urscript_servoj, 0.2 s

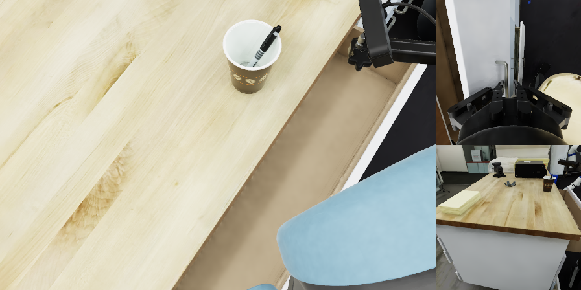R joints -276 -81 151 -147 -67 -31, 202 -269 76, 40 17 -90, -83 -35 -44, 22. Camera 167 30 963, 31 -21 -93, -56 -83 0
servoj([-4.8153, -1.4137, 2.6320, -2.5574, -1.1777, -0.5437])
rq_move(189)

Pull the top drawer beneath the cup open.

servoj([-4.8407, -1.4215, 2.6255, -2.5443, -1.1931, -0.5681])
rq_move(188)
